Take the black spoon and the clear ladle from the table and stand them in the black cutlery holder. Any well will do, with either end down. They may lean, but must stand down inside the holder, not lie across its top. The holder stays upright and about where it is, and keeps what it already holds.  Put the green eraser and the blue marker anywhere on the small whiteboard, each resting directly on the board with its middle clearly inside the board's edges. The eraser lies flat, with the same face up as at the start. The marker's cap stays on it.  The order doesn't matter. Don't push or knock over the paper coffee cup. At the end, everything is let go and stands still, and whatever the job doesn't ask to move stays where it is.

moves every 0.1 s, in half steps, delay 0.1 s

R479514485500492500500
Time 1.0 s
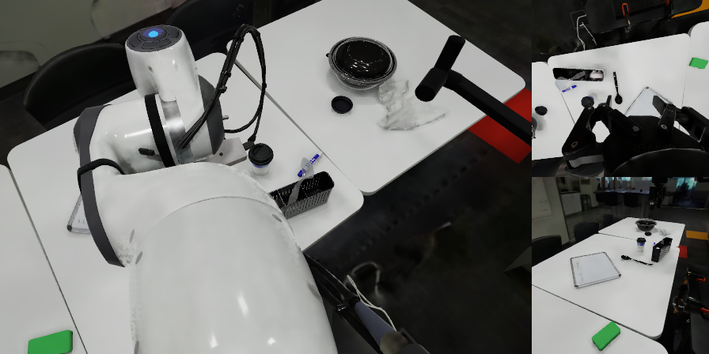C560 R466660339499600498411498455087e505563230

R456526471500484500500
R423546446500470500500
R396560432502462502500
R375574417504454502500
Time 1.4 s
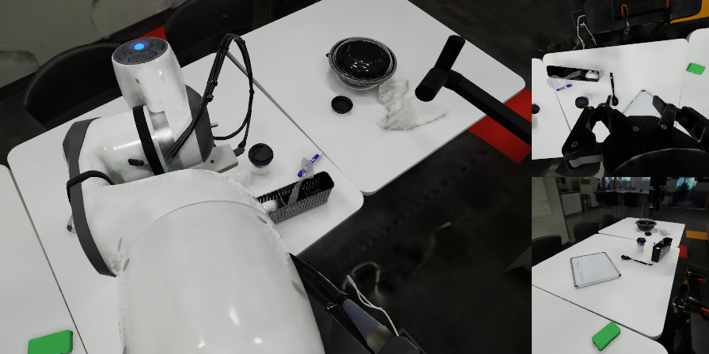C560 R460664334500600497415499448087e505563230

R366584408504450504500
R362588404502446504500
R362592404502446504500
R362592408502446504500
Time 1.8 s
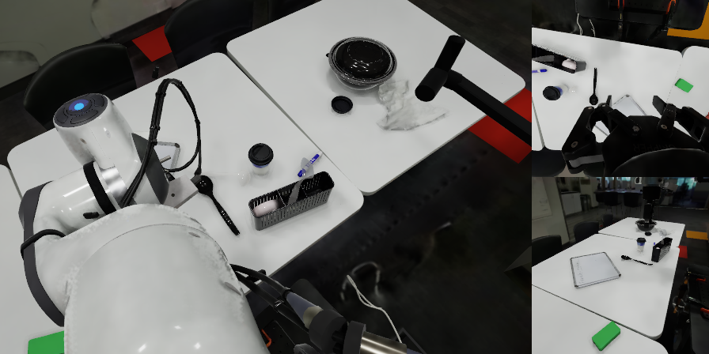C560 R440676320501600498430499429087e501563230

R362594410502446504500
R363596412500446504500
R361596412500446504500
R361598412500446504500
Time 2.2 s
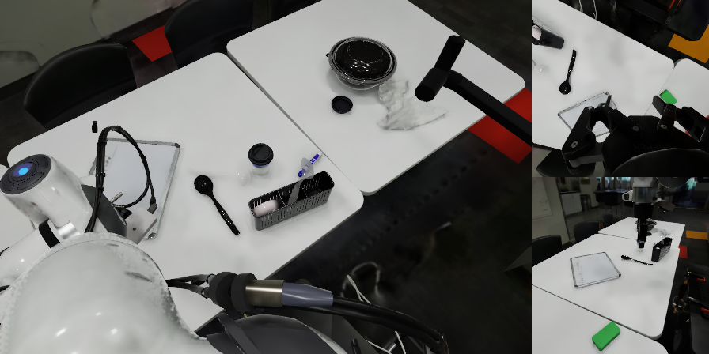C560 R420690305501600499452500412087e493564234

R359600414500446504500
R355600416498446504500
R351600419498446502500
R349602423500448502500
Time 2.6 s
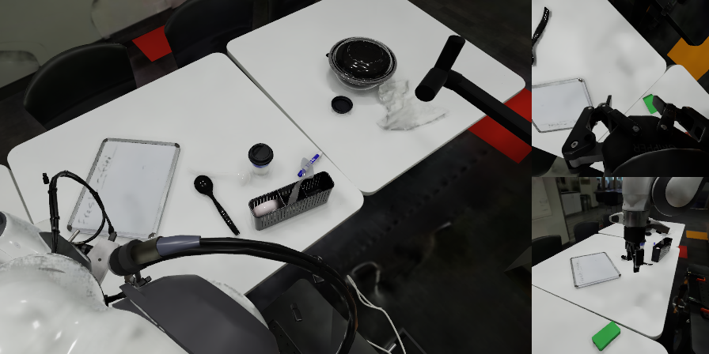C560 R401704290500600499477499403087e480568240

R349606425500446502500
R351606427502448502500
R354606429502448502500
R366596438502454502500
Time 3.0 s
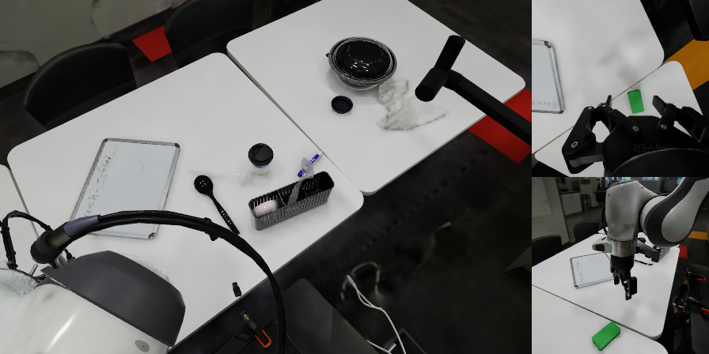C560 R383717277501600499500499400087e465574245

R379586447502458502500
R402568464502468502500
R418552477502474502500
R443530491502482504500
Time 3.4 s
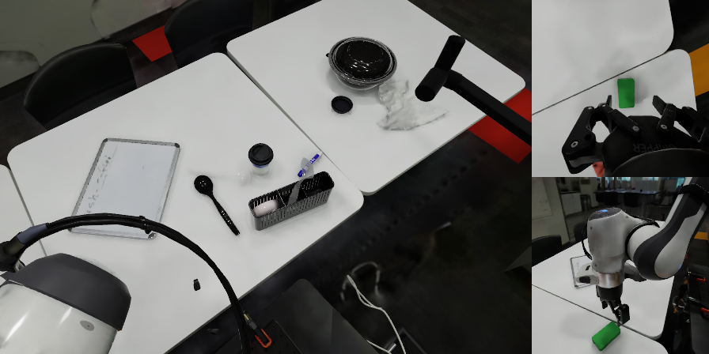C560 R367731266501600499521499402087e450586248

R462514500502488504500
R476504505502492504500
R482498507502494502500
R486498507
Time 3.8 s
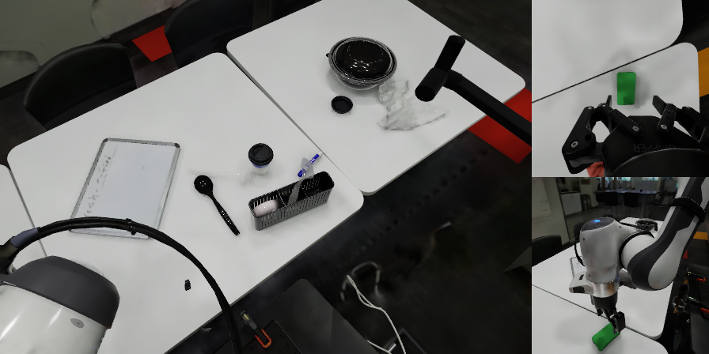C560 R362734265501600499526499403087e446590249

R488498505
R492500504
R494502502
hold
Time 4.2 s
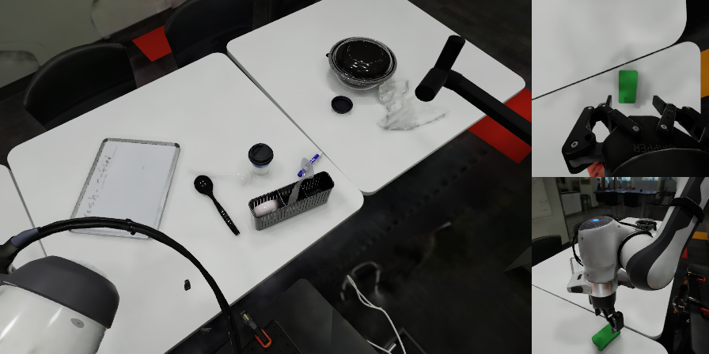C560 R361733265500600500527500404087e446590249

hold
hold
hold
hold
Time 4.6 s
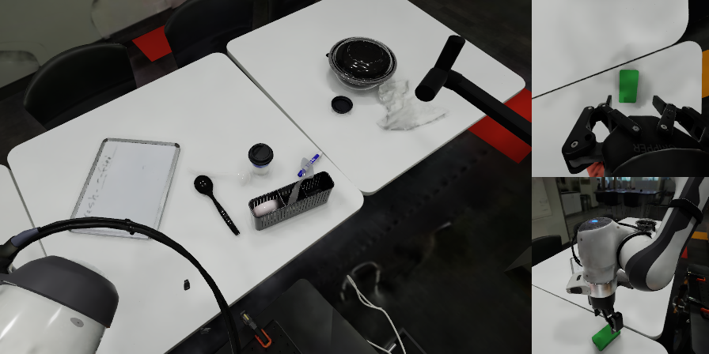C560 R360734265500600500528500404087e445591249

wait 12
R502524500
R500552500500502500500
R500584500
R494608502
R488604507
R486590509502504504500
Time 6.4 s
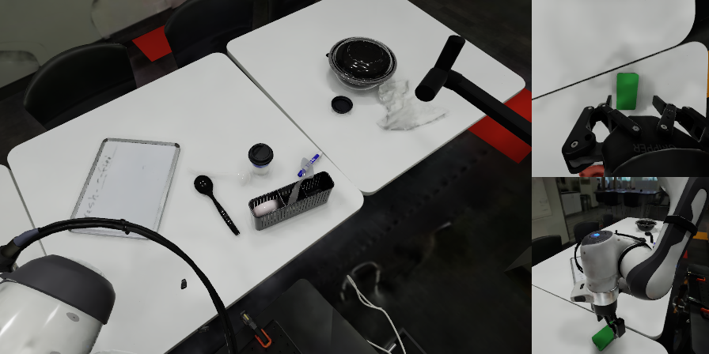C560 R362743264502600499528498404087e442595251

R483558509502504504500
R483532509504504506500
R483512509504504506500
R486504509506504504500
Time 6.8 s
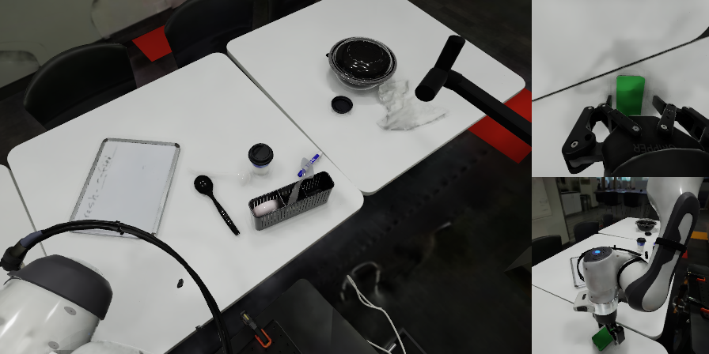C560 R362752264502600497528497404087e438601253

R488504509506504504500
R492506506506504504500
R494506504504504504500
R496506500
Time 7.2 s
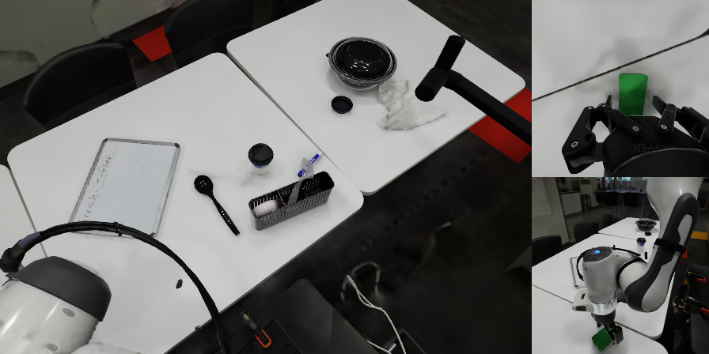C560 R361752265500600499527499404087e438602252

R500504500
hold
hold
hold
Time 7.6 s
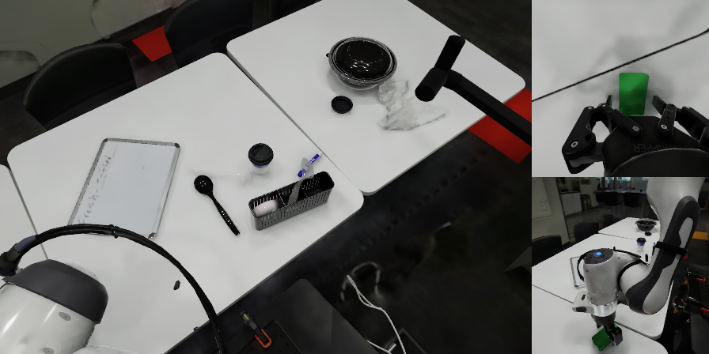C560 R360753265500600500526500404087e437602251

hold
hold
R502498498500498500460
R502498498500498500460
R502498498500500500460
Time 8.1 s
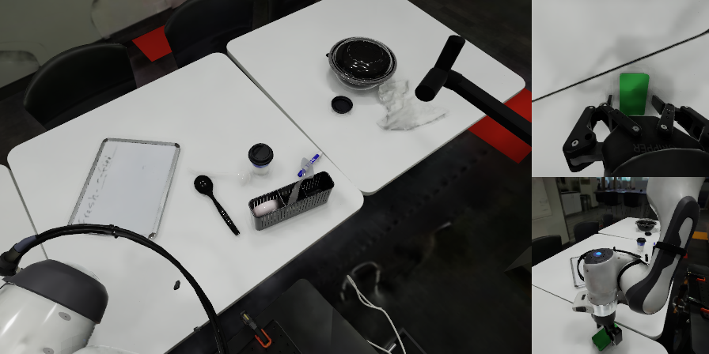C560 R360753266500600500526500404080e437602251

R502498498500500500460
R502498498500500500460
R502498498500500500460
R502500498500500498460
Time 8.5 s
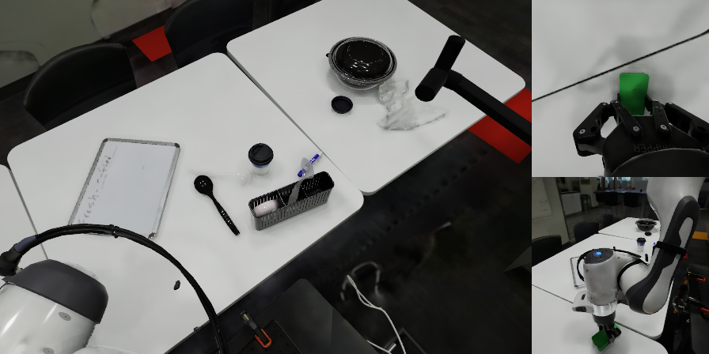C560 R360752266499600500527500404051e437602251

R502500498500500498460
R502500498500500498460
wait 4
R504474500
R504448500
R512406527500506498490
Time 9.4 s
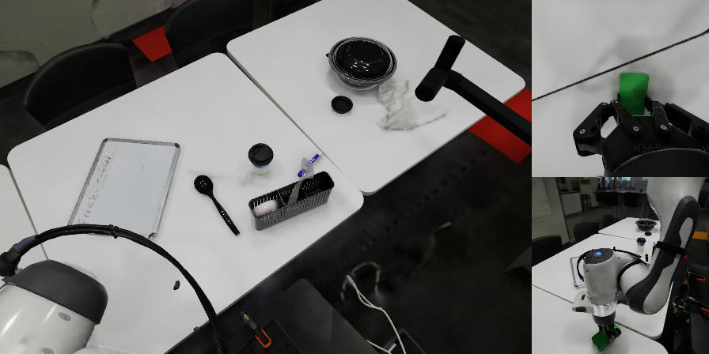C560 R360752265500600500527500404051e438601251

R521370553498514500490
R540382604498526500490
R559410643496536500490
R572446668496542500490
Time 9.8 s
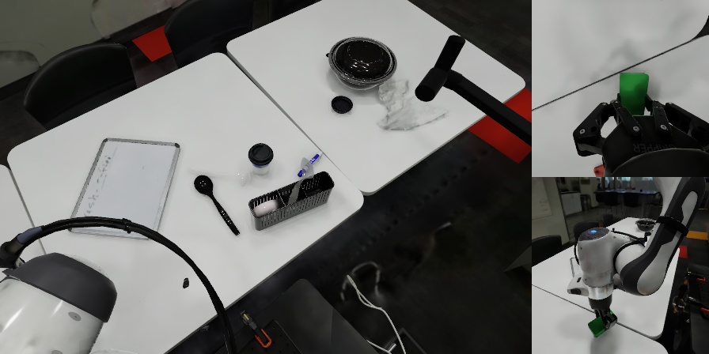C560 R361739275500600502520502402051e443595252

R573474678494544500490
R569488676494544500490
R560490673494544500490
R549488675494542502490
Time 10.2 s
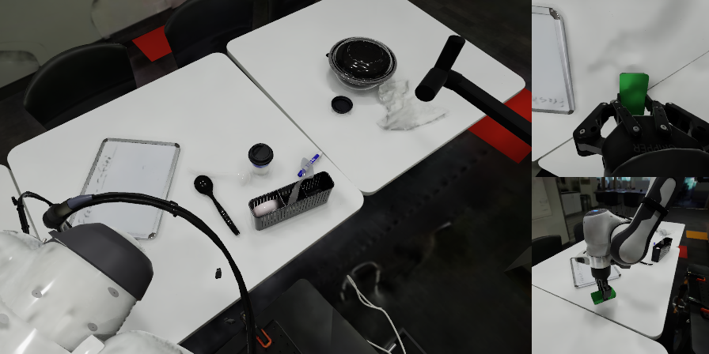C560 R373734302500600502496502400051e451592260

R541490678496542502490
R539496680496542502490
R537500682494544502490
R535510680494544502490
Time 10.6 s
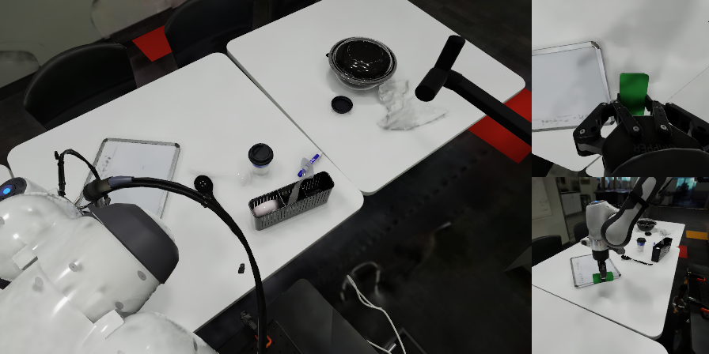C560 R382731325501600503477503403051e454593267

R533518680494544504490
R521550645496536504490
R508580608496526504490
R494588562494516504490
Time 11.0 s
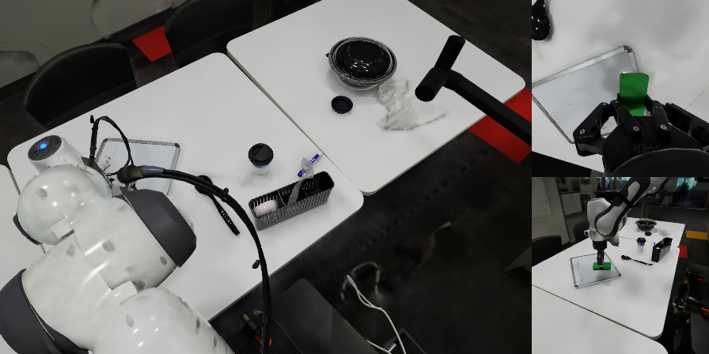C560 R391733353501600502455503411051e455602277

R482584531494508502490
R479564519496506504490
R479544515498504504490
R481524515498504506490
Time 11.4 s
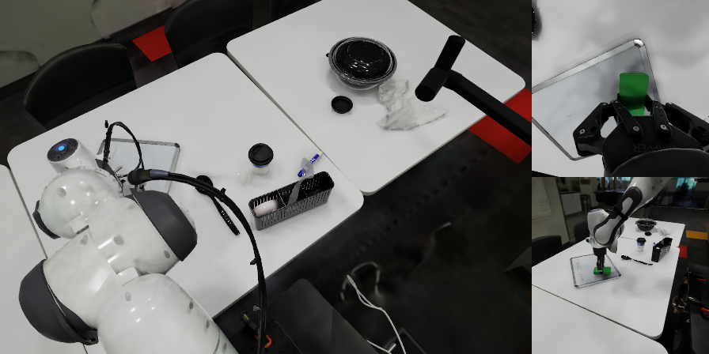C560 R392744357502600501451502413051e453612281

R481512515498502506490
R483504513498502506490
R485504511498502506490
R486504509498502506490
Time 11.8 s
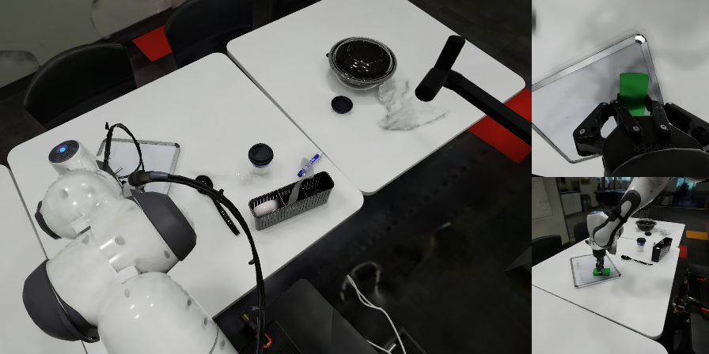C560 R391746357502600501451502413051e453614282

R488504509498502506490
R490504509
R494504506
R496504506
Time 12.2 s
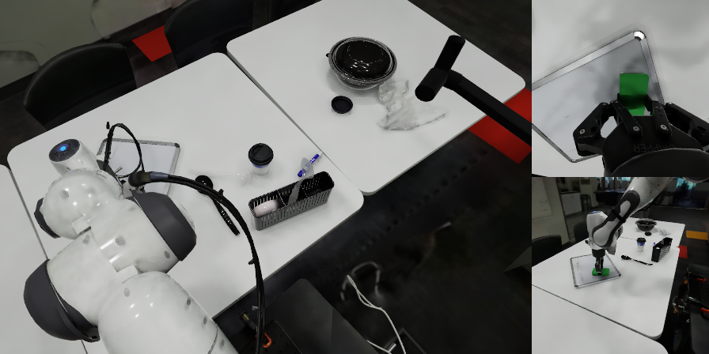C560 R389746358501600501450501414051e452615282

R500502504
hold
hold
hold
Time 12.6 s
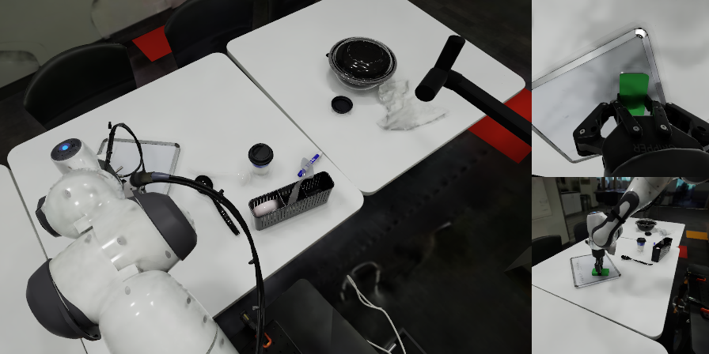C560 R389747359500600500450500413051e452615283

hold
hold
hold
hold
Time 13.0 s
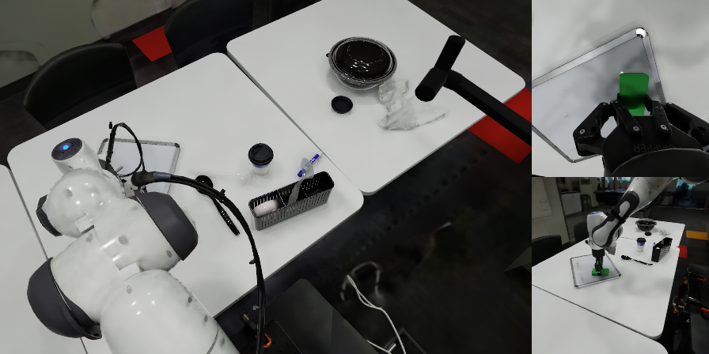C560 R389747359499600500450500413051e453615283

hold
hold
R502500498500500500523
R502500498500500500523
R502500498500500498523
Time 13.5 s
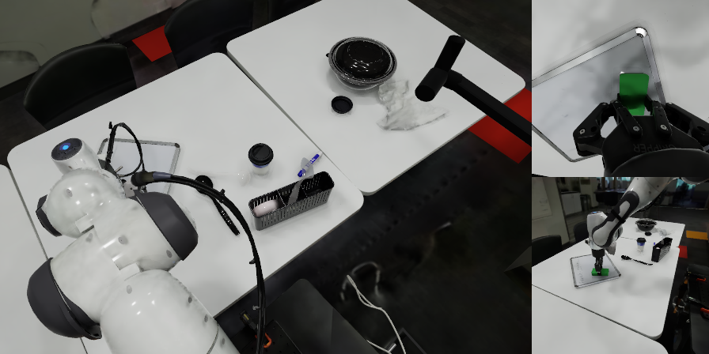C560 R389747359499600500450500413054e453615283

R502500498500500498516
R502500498500500498508
hold
hold
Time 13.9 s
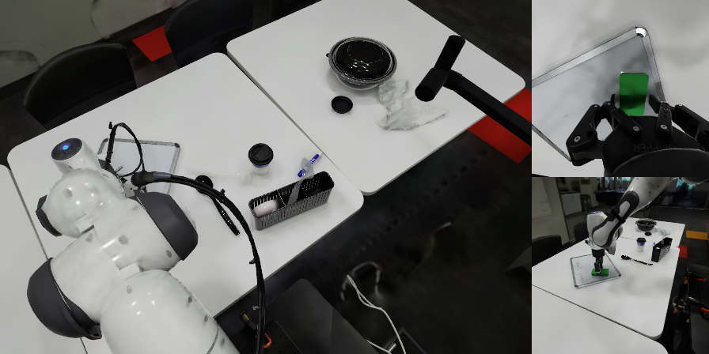C560 R389747359499600500450500413074e453615283

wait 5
R502474498
R504450500
R512400501
R520358503500498498500
R551330507500490498491
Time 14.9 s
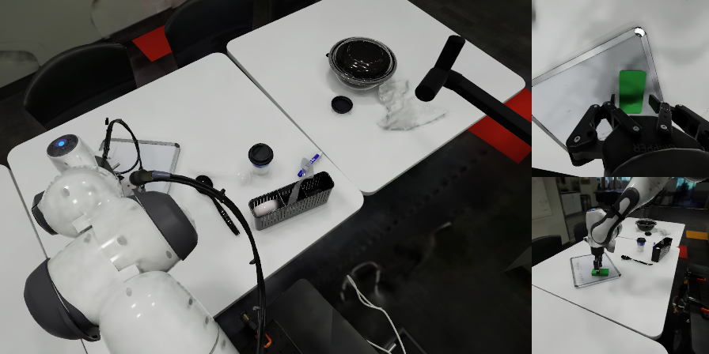C560 R388741360499600501451500413074e454612282

R581318511500482498491
R613326515498476498487
R633338520498470496494
R646354521498466496489
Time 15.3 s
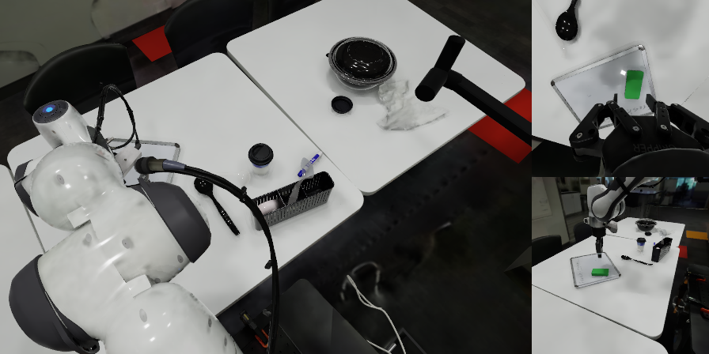C560 R396716364499600501457500410062e461598278

R648366521498464498494
R652382523498460498491
R654392525500458498500
R658408529500454498493
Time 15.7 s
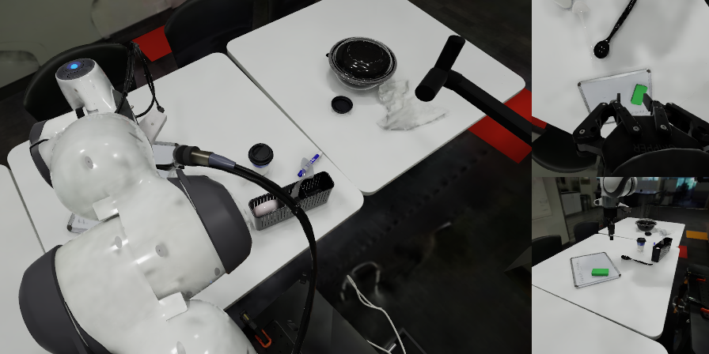C560 R414699369499600500471500404052e472587274

R662420532500452498500
R668436536500452498500
R671448540500450500500
R673464542500450500500
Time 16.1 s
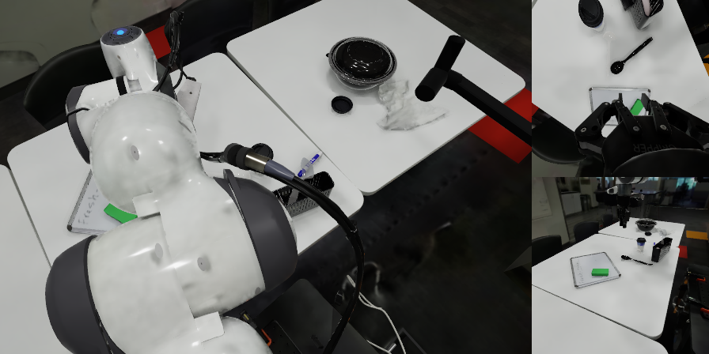C560 R442686377500600500496500400045e484580272

R673476544500450500500
R671492546500450500500
R671502548500450500500
R667520550500450500500
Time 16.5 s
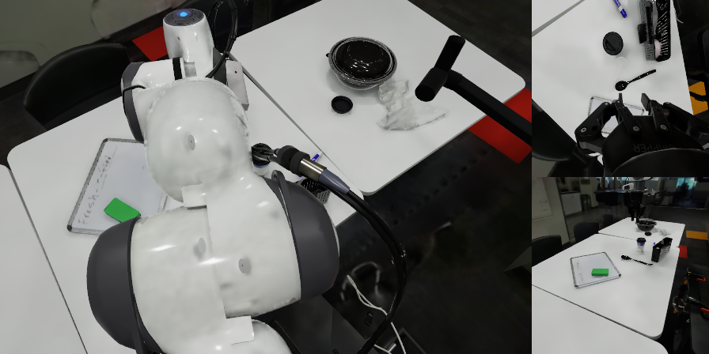C560 R469683384500600500520500402045e492579273

R662534555500450500500
R656556561500452500500
R650572569500452500500
R643592574502454500500
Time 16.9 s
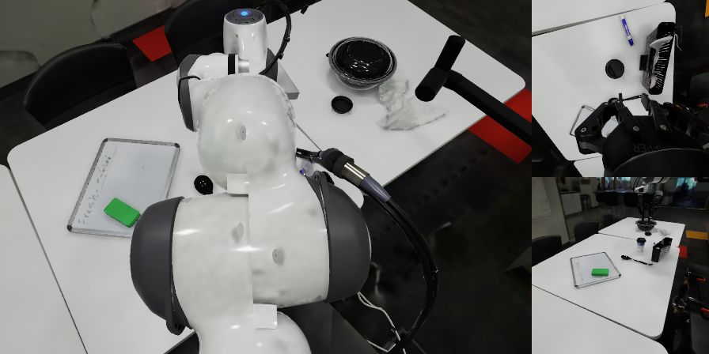C560 R495688389500600499543499410045e500582276

R639604580504456502500
R633618578504460502500
R627626579504462502500
R617632575504464502500
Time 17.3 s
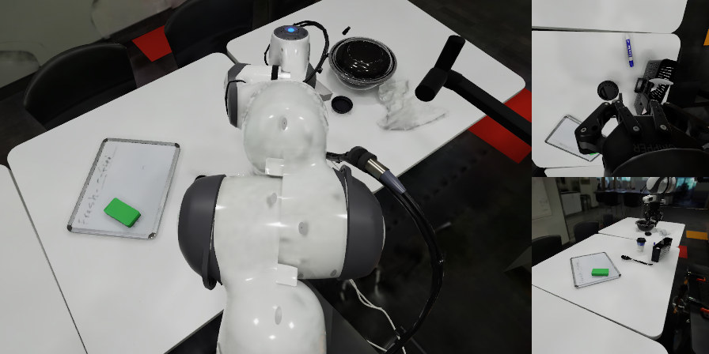C560 R516702395501600498561498421045e507591286

R607636574506466502500
R586622567506472502500
R572606562506476502500
R553584555506482502500
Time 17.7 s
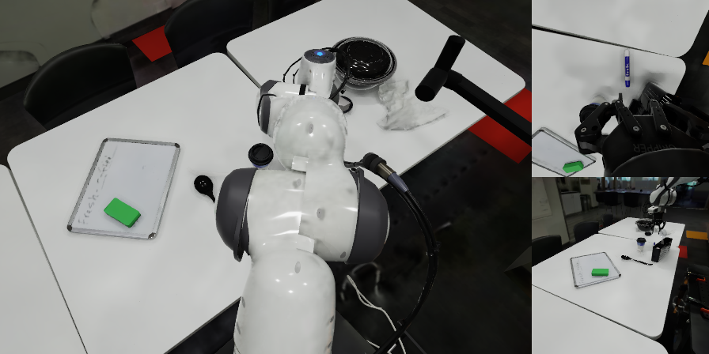C560 R532722400500600497572498431045e513605295

R545566551506484500500
R529540544508490500500e535560518
R518522537508494500500e529542510
R510508531506496502500
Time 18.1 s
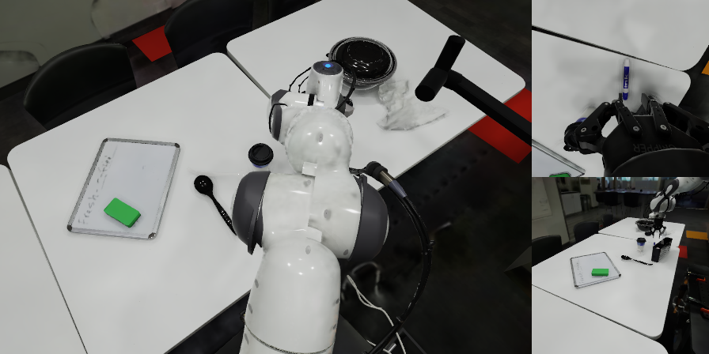C560 R537732404501600497577498436045e517614299

R510500527506500502500
R507500524
R507502520
R507504514
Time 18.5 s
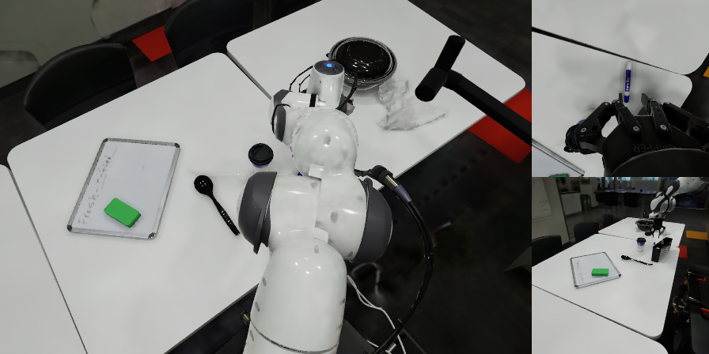C560 R538732405500600499578499437045e519616299

R505504510
R502504506
hold
hold
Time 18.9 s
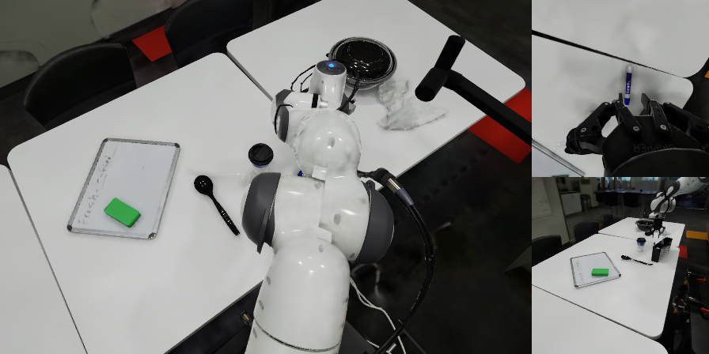C560 R539732407500600500578500437045e520617299

hold
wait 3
R500524496
R500550494500506498500
R500582494500506498500
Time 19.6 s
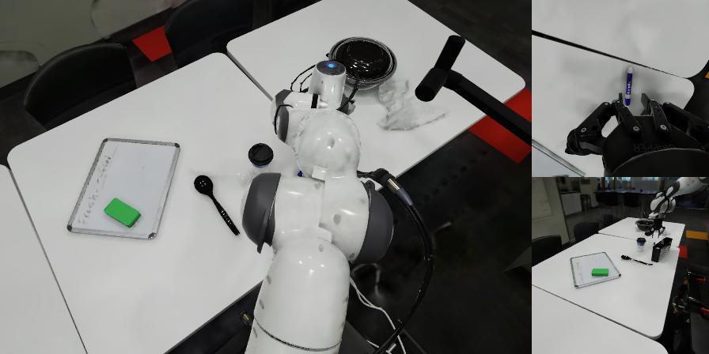C560 R539733407500600500577500437045e520618300

R502602494500506498500
R502590496
R504570502e513552509
R506540506e514536505
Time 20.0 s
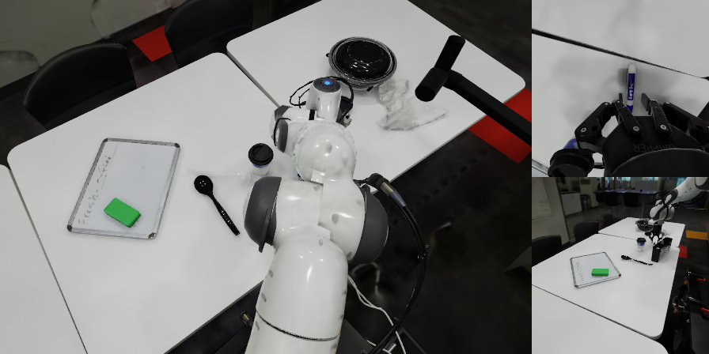C560 R538746406500600500576500435045e520624301

R504520508
R506508508
R504504506
R502502504
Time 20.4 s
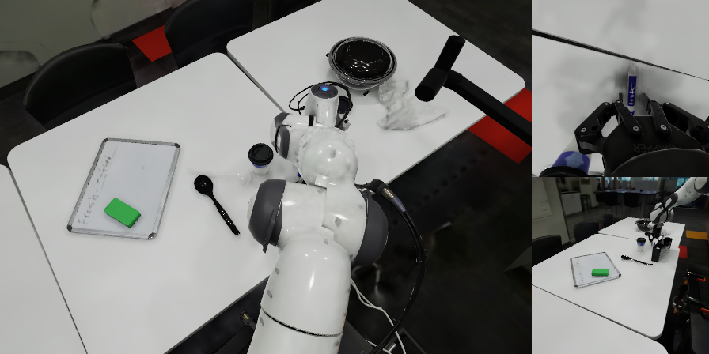C560 R538750406501600500576500435045e522628302

hold
hold
hold
hold
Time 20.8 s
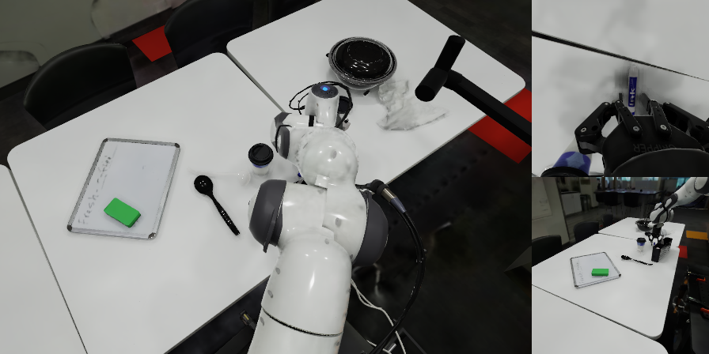C560 R538750407501600500576500435045e522628302

hold
hold
hold
hold
R500500498498500500460
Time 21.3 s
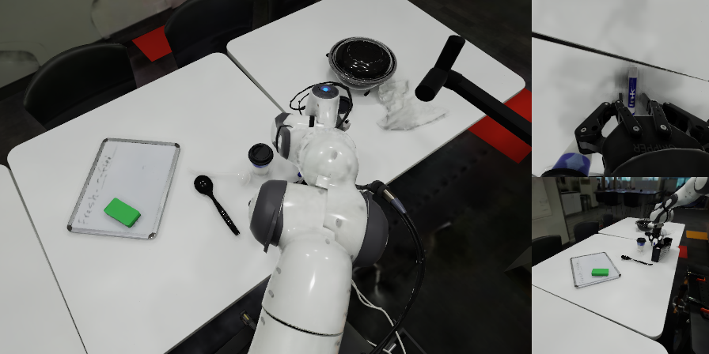C560 R539751407500600500575500434045e522629302

R500500498498500500460
R500500498498500500460
R500500498498500500467
R500500498498500500477
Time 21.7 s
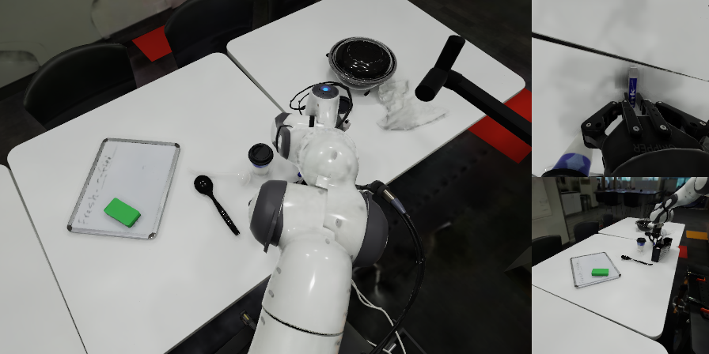C560 R539751407500600501575500434020e522629302

R500500496498500500483
R500500496498500500483
R500500498500500500483
hold
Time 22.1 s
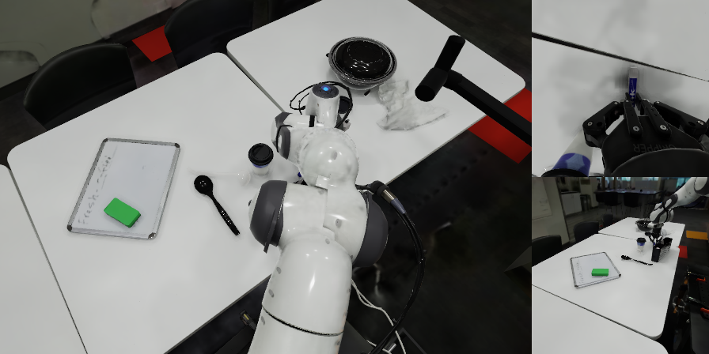C560 R539751407500600500575500434017e522629302

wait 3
R498476498
R498450498
R496400498
R494354494
R471322482498496500490
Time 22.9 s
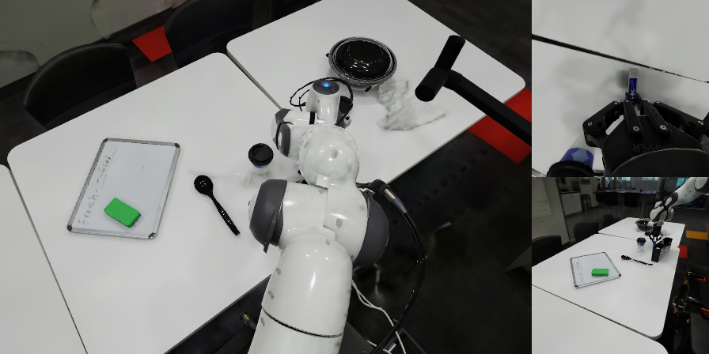C560 R539745409501600501576500434017e522626301

R450310469496492500490
R405336452496484500490e479356443
R372366439496478500490e468366440
R344412431496474500490
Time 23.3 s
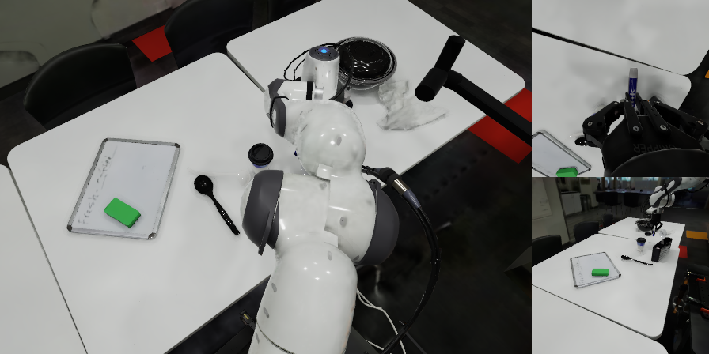C560 R531720410500600502578501438017e519612297

R331442426496472498490
R329464424496470496490
R329474428498470496490
R332480434502470496490
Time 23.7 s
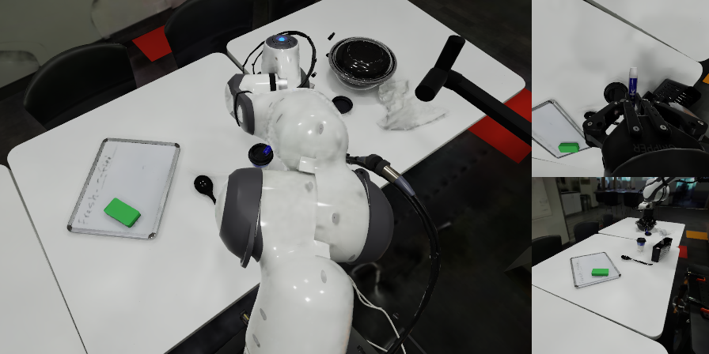C560 R504711403499600499587501450017e513601292

R334484440504470498490
R336490444504470498490
R339494447504470498490
R339502451506470498490
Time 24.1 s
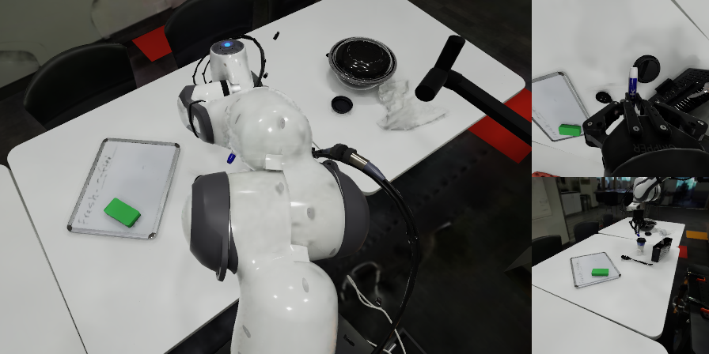C560 R477710395499600498594500465017e504596290

R337508454506470498490
R337516456506470500490
R335522460506470500490
R334534466506470502490
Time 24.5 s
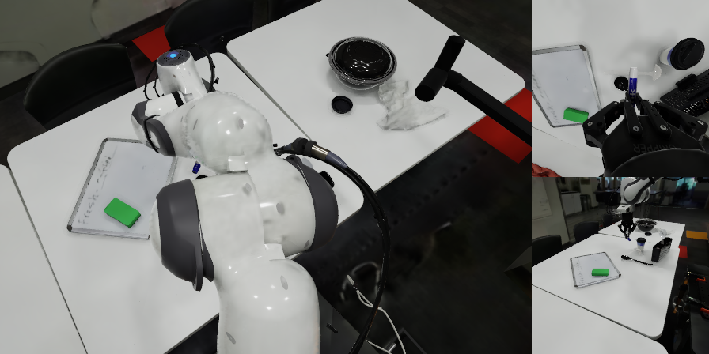C560 R450711388500600498598499481017e495596290

R334544470504472502490
R334556476504472502490
R335566482504472502490
R357596490504476502490
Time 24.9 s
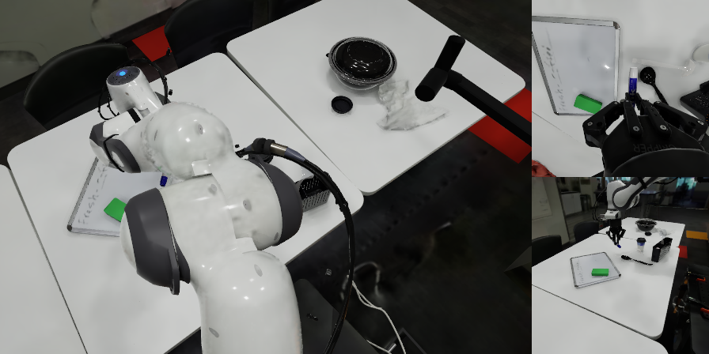C560 R425717380501600499600499496017e486601291

R380622497504482502490
R420632507504488504490
R453632517504494504490
R479604523
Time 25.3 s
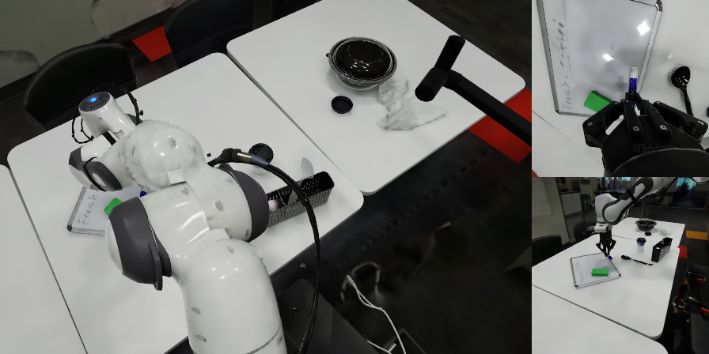C560 R408732376501600498600499506017e477612295

R492576527
R493548524506500502490
R491532521506498500490
R489518519506498500490
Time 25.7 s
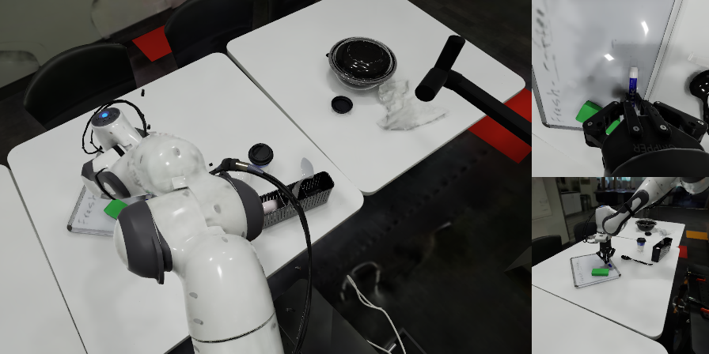C560 R408745377500600498600500506017e475621298

R489510515506496500490
R493506512506496500490
R495504510506496500490
R497504510506498500490
